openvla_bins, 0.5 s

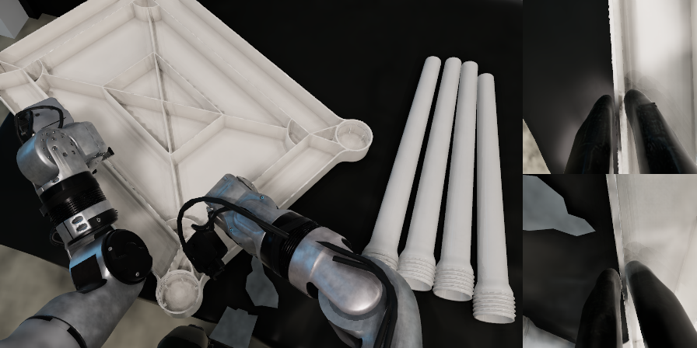R -7 81 697, 14 28 95, -70 -64 30, 3. L -293 -2 731, -44 20 88, 72 -52 47, 6. Camera 714, 0 -42 -91

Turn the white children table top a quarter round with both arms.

81 144 120 120 130 163 0 97 112 135 134 136 162 0
